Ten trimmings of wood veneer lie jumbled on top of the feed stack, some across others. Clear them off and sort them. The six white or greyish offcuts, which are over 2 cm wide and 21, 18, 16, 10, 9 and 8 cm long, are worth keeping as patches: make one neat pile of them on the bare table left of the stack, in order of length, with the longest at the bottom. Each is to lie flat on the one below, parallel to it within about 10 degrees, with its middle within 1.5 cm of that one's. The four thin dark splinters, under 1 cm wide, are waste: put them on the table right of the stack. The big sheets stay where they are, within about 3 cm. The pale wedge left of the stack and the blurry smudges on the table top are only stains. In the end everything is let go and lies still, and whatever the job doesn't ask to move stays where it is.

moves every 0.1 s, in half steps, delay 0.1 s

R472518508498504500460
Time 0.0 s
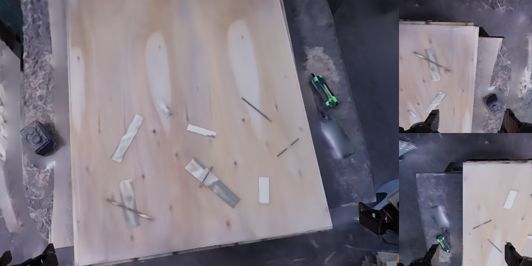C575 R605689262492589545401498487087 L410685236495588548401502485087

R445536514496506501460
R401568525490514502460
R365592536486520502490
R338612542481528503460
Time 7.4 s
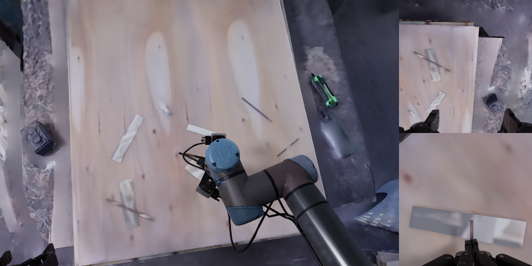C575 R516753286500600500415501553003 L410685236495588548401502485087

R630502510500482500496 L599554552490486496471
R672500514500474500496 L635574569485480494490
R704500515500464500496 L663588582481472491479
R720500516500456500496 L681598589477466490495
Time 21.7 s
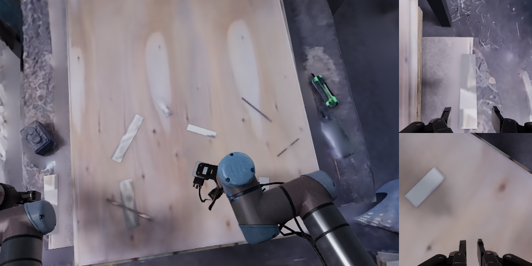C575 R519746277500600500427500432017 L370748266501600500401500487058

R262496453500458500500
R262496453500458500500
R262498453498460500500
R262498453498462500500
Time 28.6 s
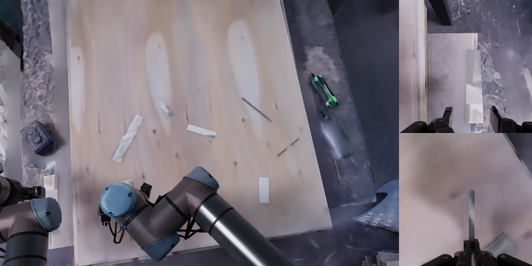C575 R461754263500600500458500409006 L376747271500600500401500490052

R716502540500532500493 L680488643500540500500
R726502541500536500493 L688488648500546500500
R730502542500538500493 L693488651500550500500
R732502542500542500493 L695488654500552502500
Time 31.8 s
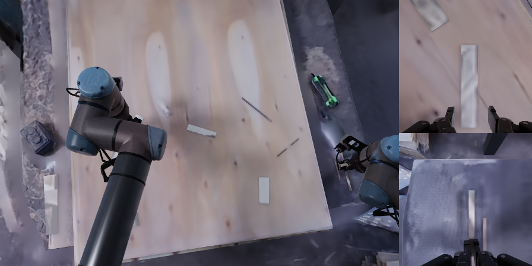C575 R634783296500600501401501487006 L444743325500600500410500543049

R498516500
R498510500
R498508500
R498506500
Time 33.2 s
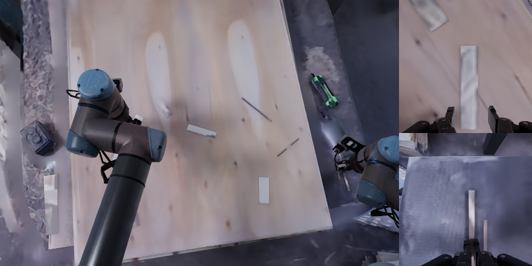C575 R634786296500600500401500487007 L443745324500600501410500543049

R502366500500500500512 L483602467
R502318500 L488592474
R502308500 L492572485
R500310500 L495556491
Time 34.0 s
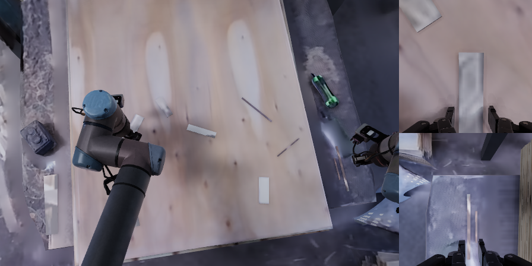C575 R634754296500600500401500487020 L441761320500600501410500543049

R502472500 L500512498
R502486500 L500510498
R502492500 L500508498
R502494500 L500508498
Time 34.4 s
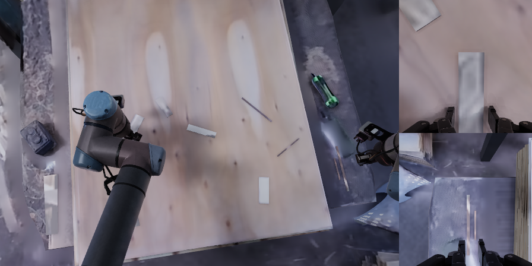C575 R634750296500600500401500487020 L441762320500600501410500543049

R502496500 L500506498
L500504498
hold
hold
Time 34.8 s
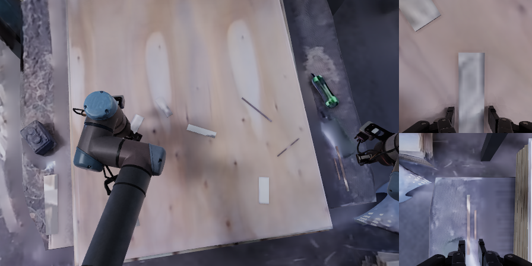C575 R634749296500600500401500487020 L441763319500600501410500543049

hold
hold
L500500500500500500485
L500500500500500500485
L500500500500500500485
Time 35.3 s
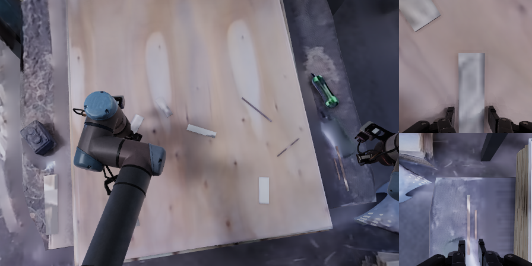C575 R634749296500600500401500487020 L441763319500600500410500543049

hold
L500498500500500500492
hold
L500490500
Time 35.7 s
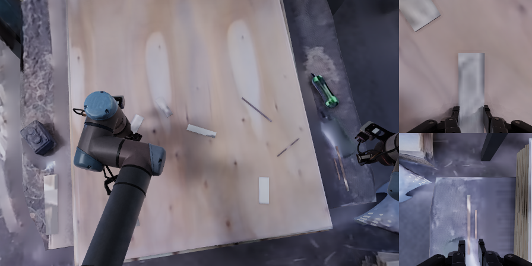C575 R634749296500600500401500487020 L441763319500600500410500543035

L500484500
L496464497
L492446497
L480438487
L469436479
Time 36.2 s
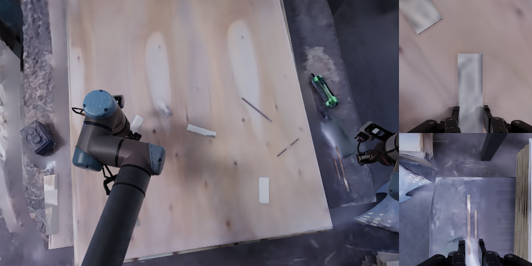C575 R634749296500600500401500487020 L441760319500600500410500543035

L464450474
L462462474
L471476479
L480486487
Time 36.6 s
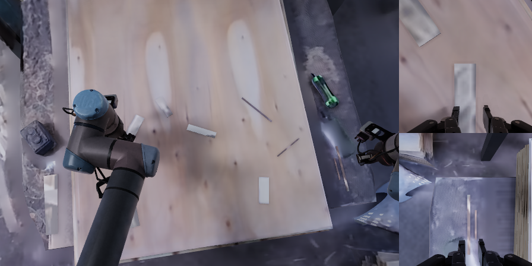C575 R634749296500600500401500487020 L437754316500600500410500543035

L487490492
L493494495
L494494497
L496496499
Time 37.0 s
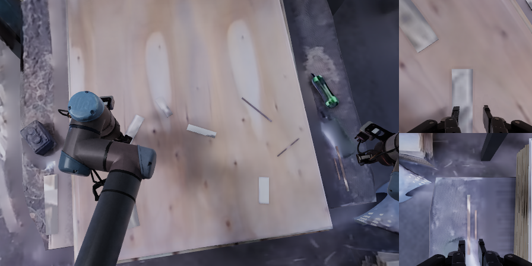C575 R634749296500600500401500487020 L435753315500600500410500543035

L498496500
hold
hold
hold
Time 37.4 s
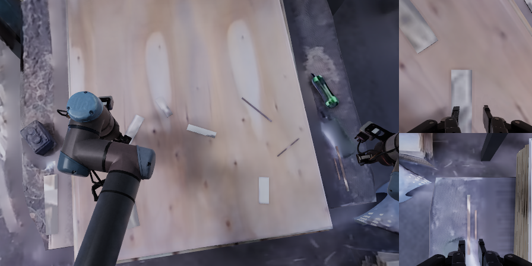C575 R634749296500600500401500487020 L435753315500600500410500543035

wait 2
L515512510500498500510
L531526521500498500510
L538540526500498500510
L544552531500500500510
L535552524500500500506
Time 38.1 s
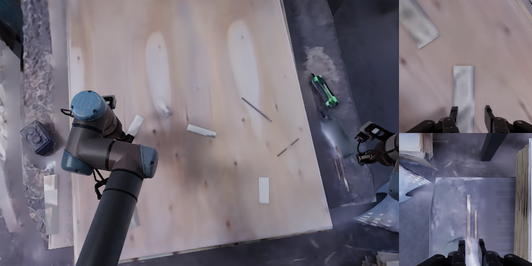C575 R634749296500600500401500487020 L437755316500600500410500543042

L526548518
L517540511
L509534507
L506526503
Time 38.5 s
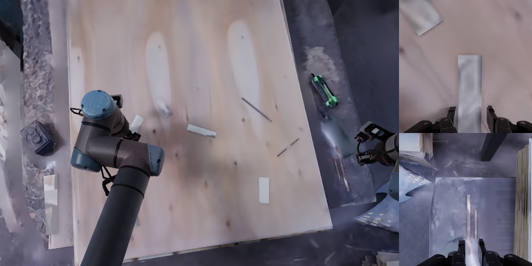C575 R634749296500600500401500487020 L441760319500600501410500543045

L504522503
L502516500
L502514500
L502510500
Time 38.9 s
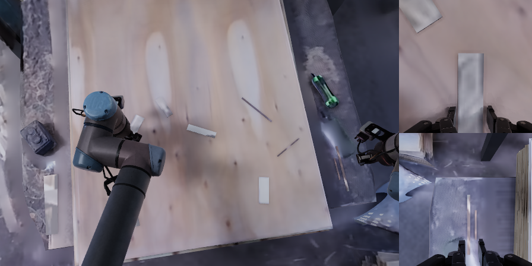C575 R634749296500600500401500487020 L441762319500600501410500543045

L502510500
L502508500
L502508500
L502508500
L502506500
L502506500
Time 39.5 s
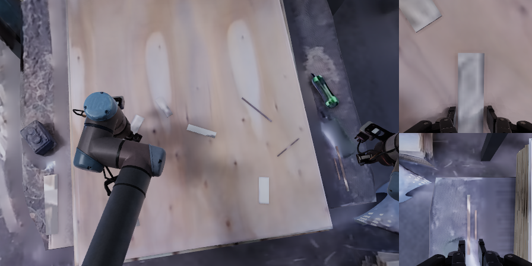C575 R634749296500600500401500487020 L441763319500600501410500543045

L502504500
hold
hold
hold
L500498500500500500490
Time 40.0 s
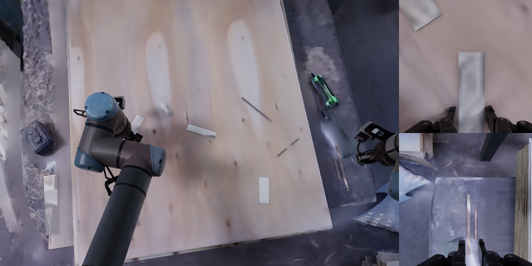C575 R634749296500600500401500487020 L441764319500600501410500543045

L500498500500500500490
L500498500500500500490
hold
L500498498498500500494
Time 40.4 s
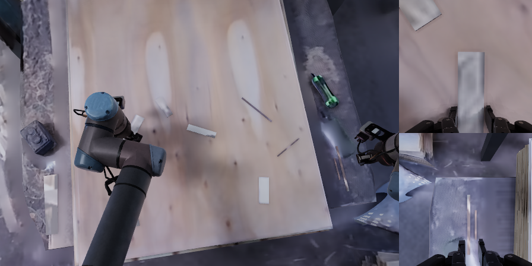C575 R634749296500600500401500487020 L441764319500600501410500543038

L501494496
L501486496
L500478498
L496460497
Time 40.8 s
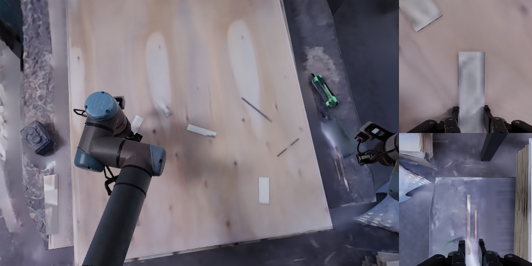C575 R634749296500600500401500487020 L441763319500600500410500543035

L493442495
L480434487
L467432477
L462446474
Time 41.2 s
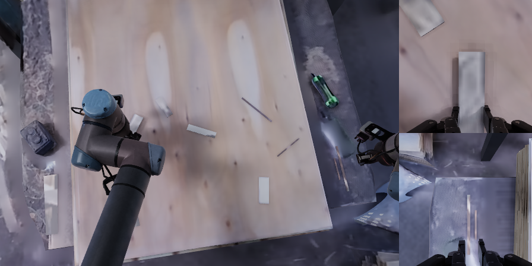C575 R634749296500600500401500487020 L440759318500600499410500543035

L462458472
L469474477
L478482484
L487488492
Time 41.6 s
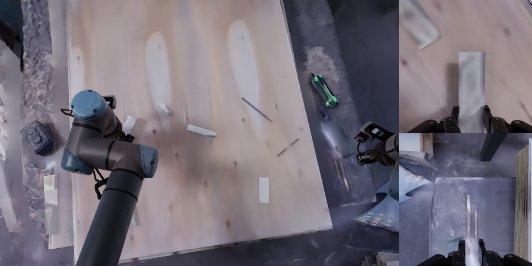C575 R634749296500600500401500487020 L436754315500600500410500543035

L493490495
L494492497
L496492497
L496494499
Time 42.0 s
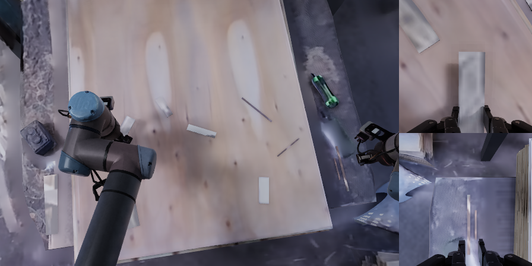C575 R634749296500600500401500487020 L436753315500600500410500543035

L498496500
hold
hold
hold
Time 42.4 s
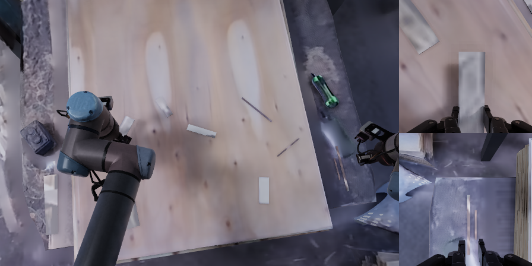C575 R634749296500600500401500487020 L435752314500600500410500543035

hold
R470502510500512500500 L473500480500494500464
R440502519500522500500 L444500457500488500464
R392506534500552500500 L400502424500476500464
R352508544500578500500 L366502398500464500490
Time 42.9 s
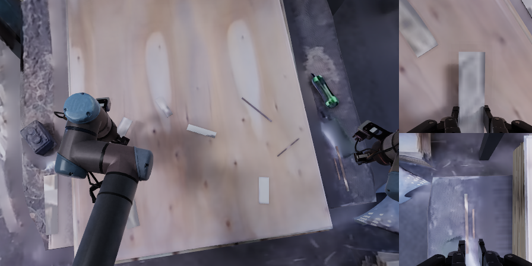C575 R631749297500600500400500491020 L432752312500600500409500541035

R326510552500600500500 L342502381500452500490
R311510556500616500500 L328502370500444500490
R305512557500624500500 L321502363500438500490
R301512558500626500500 L317504360500436500490
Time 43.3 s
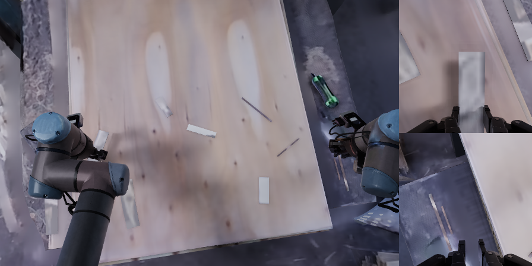C575 R612750303500600500404500528020 L415752299500600500403500524035

R320512551500608500500 L317504360500438500490
R339510546500590500500 L316506358500442500490
R375508535500564500500 L321526363500456500490
R405506526500544500500 L324546366500468500490
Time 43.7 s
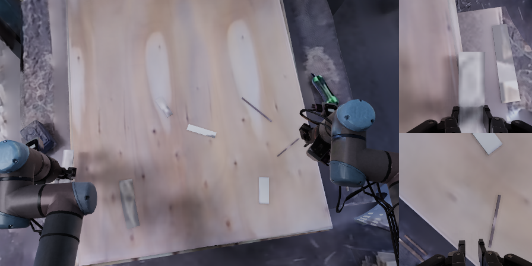C575 R591751309500600500427500568020 L392753283500600500400500499035

R439506517500526500500 L359594391500480500490
R462504508500514500500 L390634414500488500490
R479504505500508500500 L430650445500494500490
R490502502 L459654465
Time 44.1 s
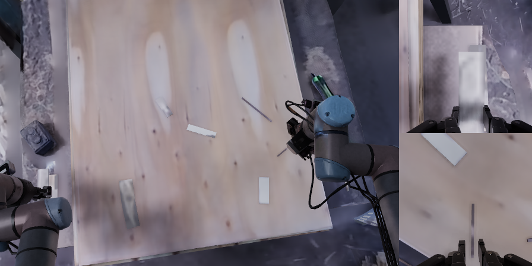C575 R582751312501600500437500578020 L374762269500600500401500488035

R496502501 L479630481
L490608488
L495582493
L499562496
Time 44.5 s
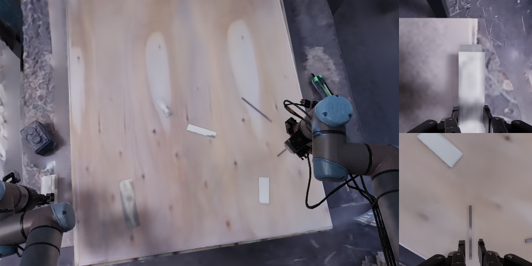C575 R581751312501600500438500579020 L371777266500600500401500487035

L500544498
L500534498
L500522498
L500516498
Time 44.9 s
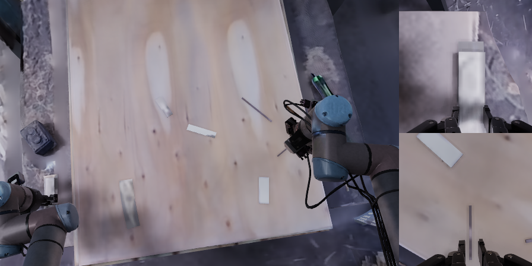C575 R581752312501600500438500579020 L370783266500600500401500487035

L500510498
L500508500
L500506500
L500504500
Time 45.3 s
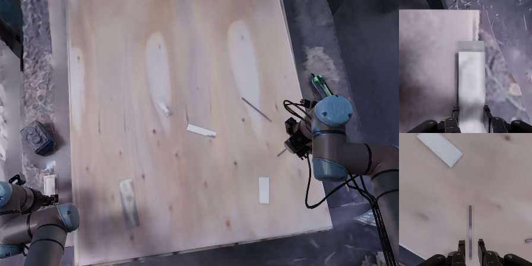C575 R581752312501600500438500579020 L370784266500600500401500487035

hold
hold
hold
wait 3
R492524497 L500500500502500502525
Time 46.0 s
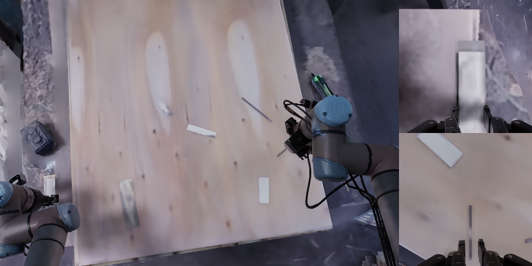C575 R581752312501600500438500579020 L371785266500600500401500487035

R487550492 L500498500502500502525
R487564492 L500468500500500500525
R487572492 L500438498500500500525
R491562495 L500386498500500500525
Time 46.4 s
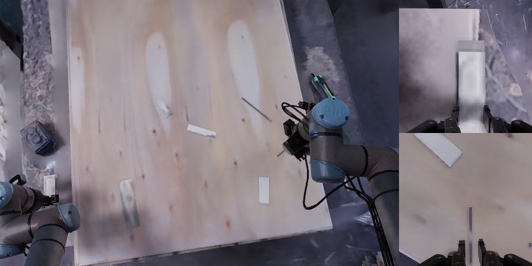C575 R580756312501600500438500579020 L370784266500600500401500487042

R494552497 L500342500500500500510
R496538497 L529320498
R496528499 L555310498500498500500
R498520500 L606344496500496500500
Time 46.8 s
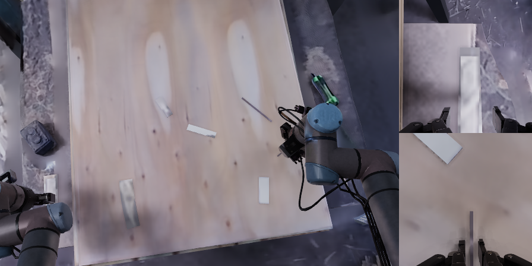C575 R579762311501600500438500579020 L371768266500600500401500487060

R498512500 L649380495500494500500
R498508500 L683426492500492500500
R498504500 L706462491500490500500
R498504500 L716488489500490500500
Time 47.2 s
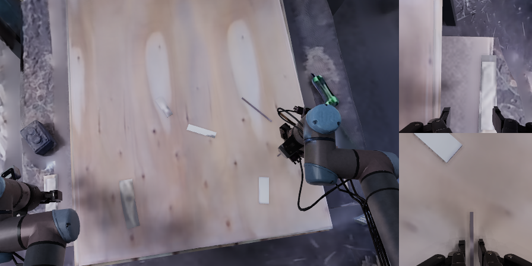C575 R579764311501600500438500579020 L384753266500600500401500486060

L722500490500490500500
L724506490500490500500
L724510490500492500500
L714518491500492500500
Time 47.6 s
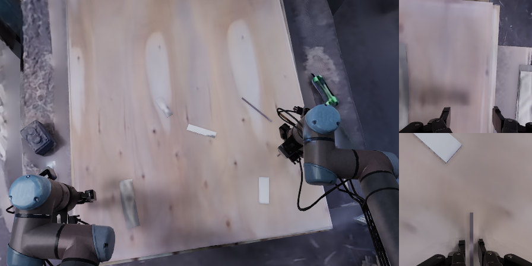C575 R579764311501600500438500579020 L413752265499600500402499481060

L702528491500494498500
L661542493
L622552495
L580554496
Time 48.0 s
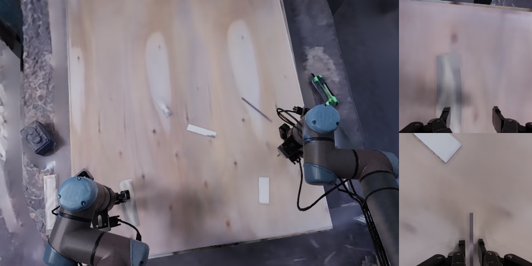C575 R579764311501600500438500579020 L437755265500600501402500478060

L547554495
L525544498
L512536498
L506526499
